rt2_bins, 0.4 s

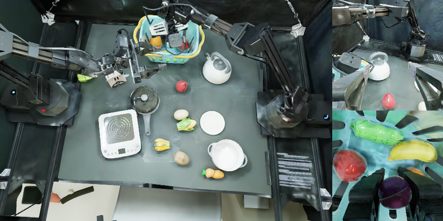R 282 12 65, -11 -1 -99, -33 94 3, 18. L 104 38 239, 26 -97 -1, -96 -26 13, 59. Camera -290 -6 899, 30 1 -95, 5 -100 1

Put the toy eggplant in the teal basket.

0 128 128 120 128 128 128 201 128 128 128 128 128 128 0
